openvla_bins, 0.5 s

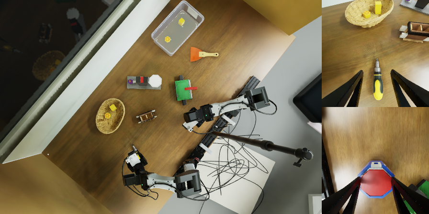R 193 77 1354, -18 25 95, -73 -68 4, 60. L -159 281 1305, -35 -56 76, 87 -50 3, 54. Camera 1424, 0 -6 -100

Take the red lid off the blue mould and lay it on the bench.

120 127 94 122 103 130 54 128 128 128 128 128 127 150
